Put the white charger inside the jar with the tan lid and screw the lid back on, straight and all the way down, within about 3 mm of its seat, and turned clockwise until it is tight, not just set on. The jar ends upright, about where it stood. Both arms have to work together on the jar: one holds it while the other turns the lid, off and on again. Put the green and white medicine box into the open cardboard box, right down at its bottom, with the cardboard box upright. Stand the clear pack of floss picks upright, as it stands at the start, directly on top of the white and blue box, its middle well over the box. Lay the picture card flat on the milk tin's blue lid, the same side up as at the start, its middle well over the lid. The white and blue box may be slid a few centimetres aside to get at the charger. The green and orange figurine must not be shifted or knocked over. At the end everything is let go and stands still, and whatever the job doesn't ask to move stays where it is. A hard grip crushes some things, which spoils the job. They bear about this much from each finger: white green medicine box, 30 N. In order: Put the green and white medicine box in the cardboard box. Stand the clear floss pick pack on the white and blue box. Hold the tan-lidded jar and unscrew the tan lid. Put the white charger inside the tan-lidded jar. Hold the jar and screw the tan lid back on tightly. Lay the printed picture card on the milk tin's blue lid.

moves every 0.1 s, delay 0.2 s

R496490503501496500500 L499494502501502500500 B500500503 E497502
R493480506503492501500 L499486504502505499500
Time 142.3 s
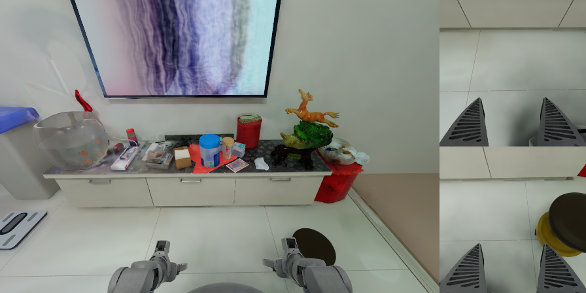C533 R567715349499586550600501501119e559609230 L451715343500588548600499501119e440608227 E500533

R488464510506485502500 L498476506504508499500
R484453511507480502500 L498469508505510499500
R483445512507478501500 L497461509506513499500
R481441513507478501500 L496455510507515498500
R479439513506478501500 L494452510507515499500
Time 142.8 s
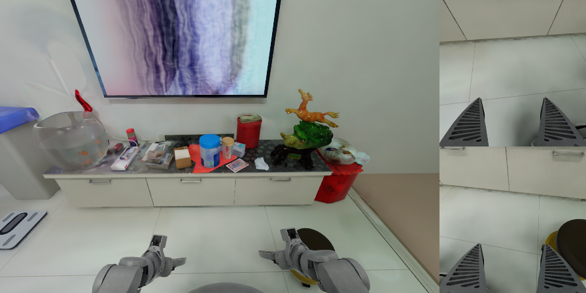C533 R559695355481581556596503528119e572608228 L450702347510583554599498486119e431605225 E500533

R479438512505479500500 L494451510506514500500
R479438512505481499500 L496450509505513500500
R477438511504482499500 L495450508505512500500
R478444509502485499500 L496450506504511500500
R481448509501488498500 L497451504503511500500
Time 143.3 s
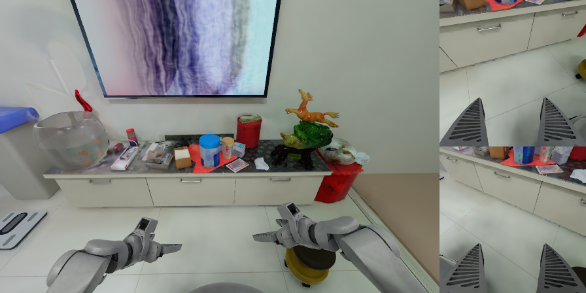C533 R547664359459576551580502560119e591605236 L448677353525577559593498463119e414597224 E500533

R482453507500490498500 L498450503502510500500
R484454507500491498500 L497450503501509501500
R486460506500492498500 L498450503500508501500
R488465505500494498500 L498451502500507502500
R488468504500495498500 L498451501499506502500
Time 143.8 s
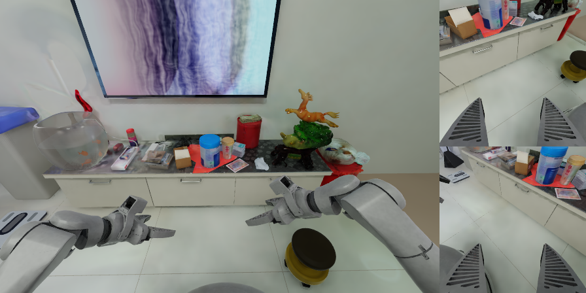C533 R537642361453577542567501574119e602599255 L446652354535576556585499448119e401587228 E500533

R492470505500496496500 L499451499498505502500
R495468506499496495500e538450545 L498453500499504503500
R497464508500496495500e531449545 L498456499499504503500
R499462512501497496500e522454540 L496461499498503503500
R499463516502498497500 L492461499497502504500e471427515
